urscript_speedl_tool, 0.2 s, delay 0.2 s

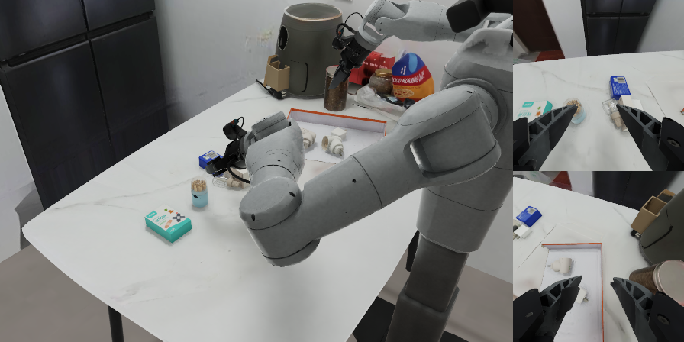R 248 651 1354, -48 87 15, 29 0 96, 52. L -92 705 988, -54 65 54, 71 -1 71, 66. Camera 817, 0 59 81, 100 0 0

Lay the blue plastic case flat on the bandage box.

speedl(in_tool([0.000, 0.000, 0.000, 0.00, 0.00, 0.00]), a=5) # right
rq_move(82) # right
speedl(in_tool([0.008, 0.124, 0.163, 0.05, -0.54, -0.05]), a=5) # left
rq_move(6) # left
